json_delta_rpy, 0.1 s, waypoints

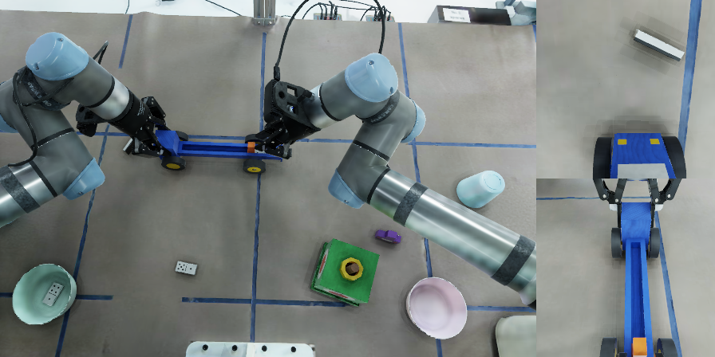R 545 -8 99, 1 60 -80, 100 -1 0, 26. L 549 213 72, -2 -34 -94, 100 -1 -2, 47. Camera 195 -22 807, 35 0 -94, 2 -100 1

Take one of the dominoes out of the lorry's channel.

{"right": {"position": {"x": 0.6, "y": -2.6, "z": 3.9}, "rotation": {"roll": -0.2, "pitch": -0.3, "yaw": 0.4}, "grip": 0.29}, "left": {"position": {"x": -0.1, "y": -0.1, "z": 0.0}, "rotation": {"roll": 0.1, "pitch": -0.1, "yaw": 0.1}, "grip": 0.07}}
